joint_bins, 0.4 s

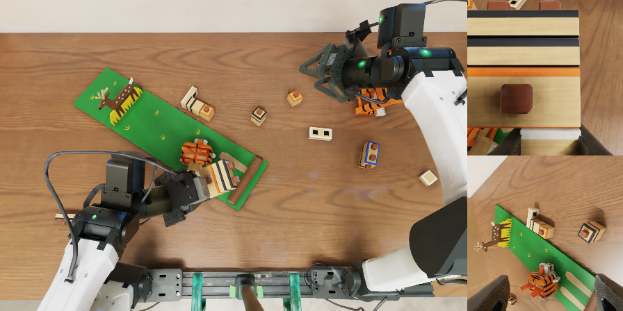R joints 3 102 91 -48 -39 32, 429 -141 246, 40 62 -67, -18 -67 -72, 60. L joints -11 53 29 -31 44 50, 196 97 156, 28 -76 -59, -95 -30 -7, 31. Camera 65 33 784, 33 -1 -95, -1 -100 0

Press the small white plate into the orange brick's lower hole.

123 143 72 231 136 66 164 160 123 158 25 89 220 0
